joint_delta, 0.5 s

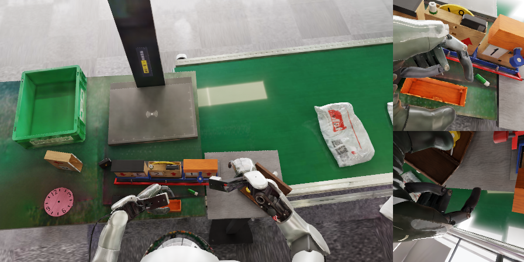R joints -34 -29 37 -107 22 43 39, 409 -190 155, -7 4 -100, 96 28 -5, 61, tips 22 104 123, 22 176 123, 2 108 56, -15 114 66, -36 110 60. L joints -9 3 -15 -101 -21 -46 12, 315 77 147, -32 -73 -60, -93 35 7, 36, tips 21 -111 124, 23 -157 127, 2 -109 60, -15 -115 69, -37 -114 64. Camera 73 -34 1300, 43 -1 -90, -3 -100 -1

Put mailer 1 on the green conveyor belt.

R589737296487704636504505t500500500i500500500 L500500500500500500500501t500500500i500500500
